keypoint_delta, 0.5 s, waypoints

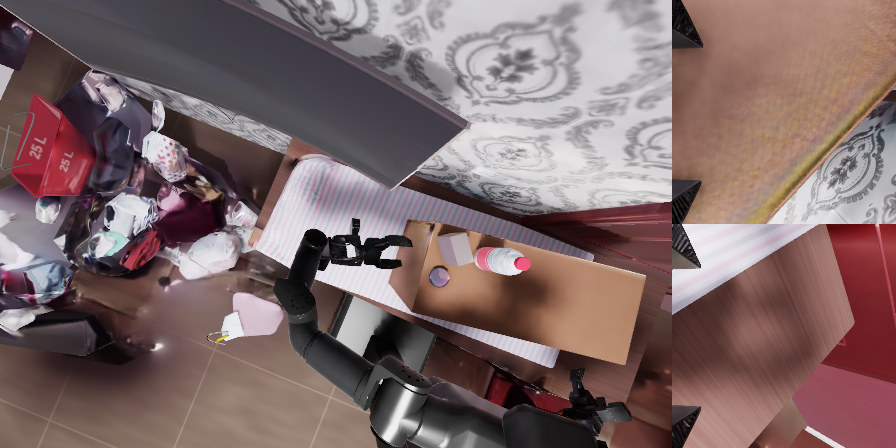R 912 1228 -510, 67 69 29, 50 -13 -85, 103. L 249 1134 -54, 98 17 -7, 18 -76 63, 103. Camera 1433, 0 100 4, 100 0 0

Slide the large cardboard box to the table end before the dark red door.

R500500500503499496498500504 L502527498498511508501501509
